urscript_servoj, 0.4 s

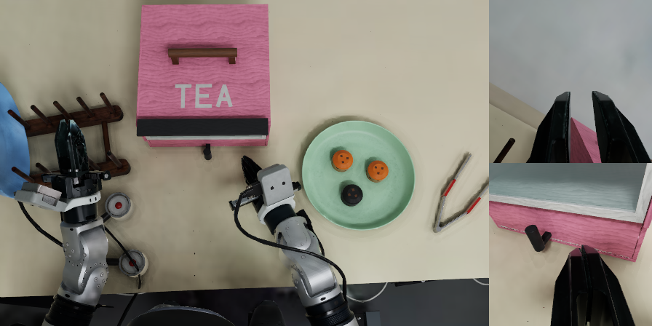R joints -13 -20 16 -14 30 28 -2, 342 -47 48, 84 46 -28, 44 -89 -14, 0. L joints -9 24 -10 -14 -50 -29 11, 343 207 193, 90 10 42, -18 -81 56, 15. Camera 93 -53 930, 27 1 -96, 4 -100 0
servoj([-0.2286, -0.3494, 0.2858, -0.2377, 0.5188, 0.4947, -0.0418]) # right
rq_move(255) # right
servoj([-0.1613, 0.4162, -0.1728, -0.2360, -0.8749, -0.5102, 0.1876]) # left
rq_move(209) # left

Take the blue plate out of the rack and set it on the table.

servoj([-0.4417, 0.1231, -0.0404, -0.0748, -0.9201, -0.7587, 0.3077]) # left
rq_move(210) # left
